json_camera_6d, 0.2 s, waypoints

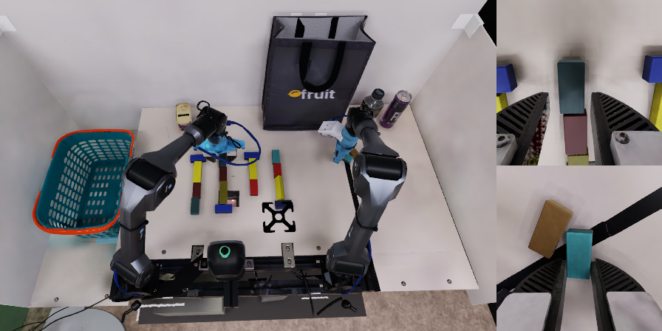R 337 -42 1082, 5 39 92, -53 79 -31, 26. L -93 -25 1038, 3 41 91, 100 -2 -2, 37. Camera 931, 2 -49 -87
{"right": {"position": [0.337, -0.042, 1.082], "rotation": [0.848, 0.467, -0.251, -0.528, 0.791, -0.309], "gripper": 0.026}, "left": {"position": [-0.093, -0.025, 1.038], "rotation": [-0.009, -0.912, 0.410, 1.000, -0.019, -0.021], "gripper": 0.037}}

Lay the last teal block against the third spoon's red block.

{"right": {"position": [0.339, -0.041, 1.084], "rotation": [0.847, 0.468, -0.253, -0.529, 0.790, -0.309], "gripper": 0.000}, "left": {"position": [-0.133, -0.021, 0.988], "rotation": [-0.021, -0.938, 0.346, 1.000, -0.024, -0.006], "gripper": 0.039}}
